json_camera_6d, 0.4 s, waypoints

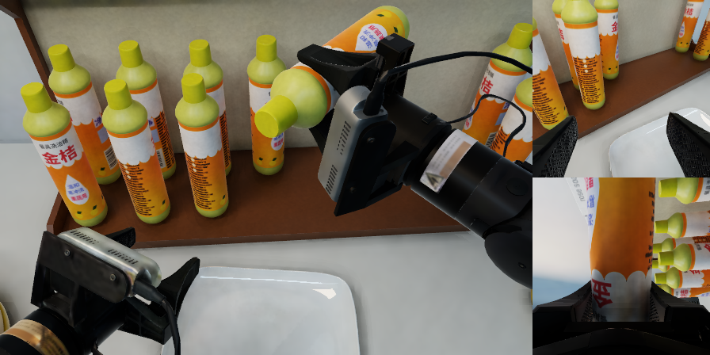R 39 -86 404, -70 -56 44, -10 69 72, 45. L -115 81 466, 45 -40 80, 88 34 -33, 77. Camera 550, -1 -69 -72
{"right": {"position": [0.039, -0.086, 0.404], "rotation": [0.709, -0.457, 0.537, -0.101, 0.688, 0.719], "gripper": 0.045}, "left": {"position": [-0.115, 0.081, 0.466], "rotation": [0.135, -0.851, -0.508, 0.881, 0.338, -0.331], "gripper": 0.077}}

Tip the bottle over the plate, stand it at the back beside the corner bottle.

{"right": {"position": [0.123, -0.146, 0.474], "rotation": [0.447, 0.430, 0.784, -0.862, 0.440, 0.250], "gripper": 0.000}, "left": {"position": [-0.110, 0.077, 0.470], "rotation": [0.130, -0.851, -0.509, 0.887, 0.329, -0.323], "gripper": 0.079}}
